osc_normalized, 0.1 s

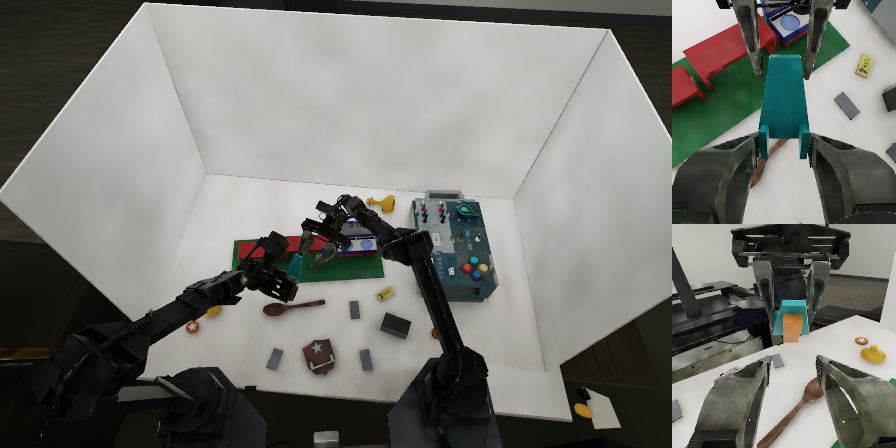R 337 38 174, -80 59 -7, 60 79 -11, 41. L 275 85 187, 39 -42 -82, -59 -80 12, 38. Camera -167 -8 1059, 57 -4 -82, -6 -100 1

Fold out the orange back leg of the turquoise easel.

[-0.042, 0.023, -0.006, -0.007, 0.003, -0.003, -0.19, 0.000, 0.000, 0.000, 0.000, 0.000, 0.000, 1.00]
